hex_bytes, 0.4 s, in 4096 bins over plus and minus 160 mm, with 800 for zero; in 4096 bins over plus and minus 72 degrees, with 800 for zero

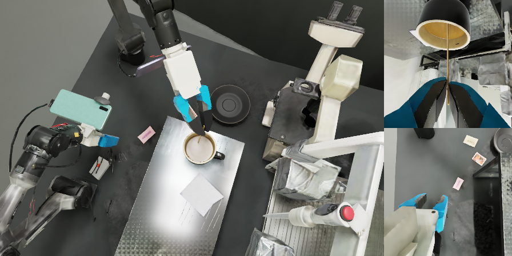R -287 919 247, 13 94 31, 91 1 -41, 51. L 31 705 206, 32 59 -74, 87 12 47, 2. Camera 1014, 0 96 28, 100 0 0

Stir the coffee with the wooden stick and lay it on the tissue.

800800800800800800A597198B08EF800800800FFF
